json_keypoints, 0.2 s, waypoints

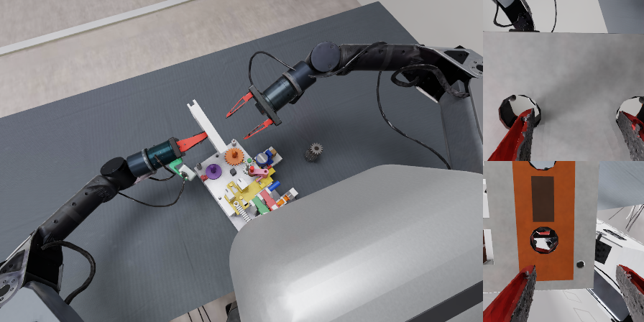R 437 -34 287, -13 91 -39, -86 -30 -41, 57. L 474 47 235, 2 -100 6, 44 -4 -90, 58. Camera 169 76 773, 34 -15 -93, -40 -91 0
{"right": {"points": [452.4, -143.3, 333.9, 469.8, -22.5, 302.6, 403.5, -45.7, 270.9]}, "left": {"points": [471.5, 167.1, 228.5, 491.2, 45.7, 200.1, 457.0, 48.8, 270.2]}}

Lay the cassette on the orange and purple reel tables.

{"right": {"points": [453.9, -143.8, 333.7, 471.4, -22.7, 302.1, 403.2, -47.0, 270.2]}, "left": {"points": [471.4, 165.9, 228.7, 489.6, 44.5, 202.9, 457.5, 47.8, 268.6]}}
